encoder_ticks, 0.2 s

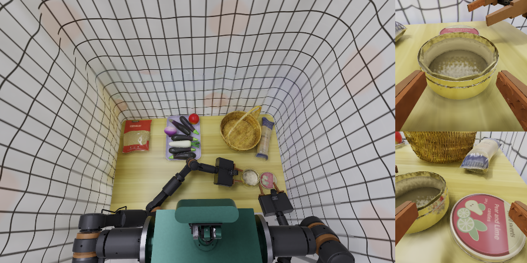R joints 50 -114 -63 -136 -101 -43 98, 232 -351 58, 94 13 -33, 14 -99 0, 72. L joints -105 -120 133 -77 142 -62 -116, 290 -213 48, -13 -92 -38, -99 14 0, 53. Camera 68 19 1155, 41 0 -91, -1 -100 -1
2614,755,1331,496,896,1554,3163,72,859,682,3559,1168,3662,1339,731,53

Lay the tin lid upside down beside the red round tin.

2632,746,1331,502,873,1560,3174,58,859,686,3556,1174,3662,1340,736,72
